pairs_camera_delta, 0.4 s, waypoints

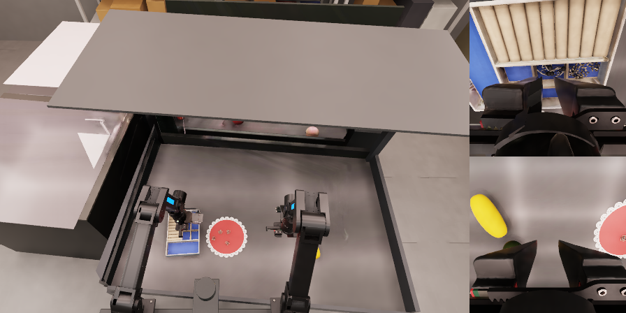R 211 336 1172, -2 59 81, -100 -2 -2, 30. L -237 339 1351, 15 57 81, 0 -82 58, 21. Camera 1344, 2 -57 -82

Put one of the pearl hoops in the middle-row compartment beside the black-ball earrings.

R: position x=+0 y=+1 z=+0 rotation rx=+0.0 ry=+0.1 rz=+0.0 grip=+1 | L: position x=+52 y=+2 z=-31 rotation rx=-0.1 ry=-0.3 rz=+0.3 grip=+11
